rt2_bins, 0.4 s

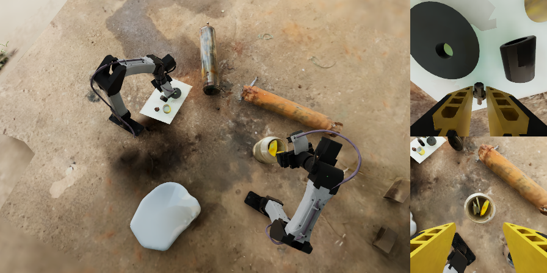R 223 -344 300, 32 40 -86, 77 -64 -1, 76. L 284 364 16, -3 -2 -100, -93 36 2, 18. Camera -76 -133 1139, 20 13 -97, 52 -86 0

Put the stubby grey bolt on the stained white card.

0 128 128 128 128 128 128 47 127 128 127 128 129 128 101
